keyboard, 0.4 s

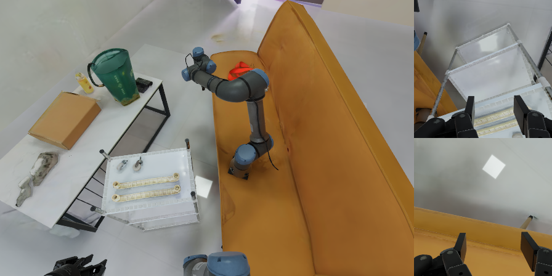R -36 1078 1130, 7 100 1, -28 1 96, 62. L -350 726 -14, 9 94 33, -96 0 27, 45. Camera 1231, 0 85 52, 100 0 0

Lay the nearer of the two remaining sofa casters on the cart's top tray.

R> d137 f32 w38 e7 l1 L> x1
